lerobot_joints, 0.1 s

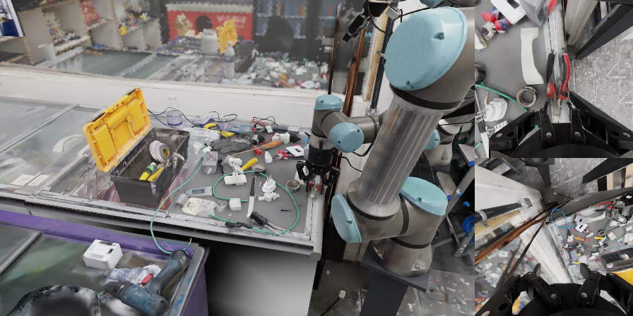R joints 76 -125 111 -105 -83 -11, 379 -231 418, 50 0 -87, 2 100 1, 88. L joints 43 -101 148 -137 -90 -150, 293 186 23, 0 0 -100, -97 -23 0, 43. Camera 26 1079 708, 46 -71 -53, -84 -54 0
{"right_j1.pos": 75.6, "right_j2.pos": -125.4, "right_j3.pos": 111.1, "right_j4.pos": -104.8, "right_j5.pos": -83.0, "right_j6.pos": -11.1, "right_grip.pos": 100, "left_j1.pos": 42.8, "left_j2.pos": -101.4, "left_j3.pos": 148.0, "left_j4.pos": -136.9, "left_j5.pos": -90.0, "left_j6.pos": -150.1, "left_grip.pos": 49}

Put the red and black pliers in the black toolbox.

{"right_j1.pos": 75.6, "right_j2.pos": -125.4, "right_j3.pos": 111.1, "right_j4.pos": -104.8, "right_j5.pos": -83.0, "right_j6.pos": -11.1, "right_grip.pos": 100, "left_j1.pos": 42.8, "left_j2.pos": -99.6, "left_j3.pos": 148.8, "left_j4.pos": -139.4, "left_j5.pos": -90.0, "left_j6.pos": -150.1, "left_grip.pos": 45}
